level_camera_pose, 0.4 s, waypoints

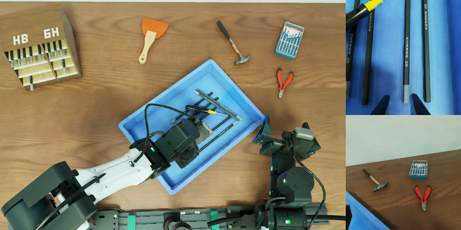R 317 708 216, 17 13 98, 98 10 -18, 99. L 82 828 192, 47 81 36, 61 0 -79, 18. Camera 885, 3 95 32, 100 -3 0
R579677304517513598598510482099 L521707298547581536561500421018

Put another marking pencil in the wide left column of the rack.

R579677304517512598598510482099 L520717296545582535561500421017
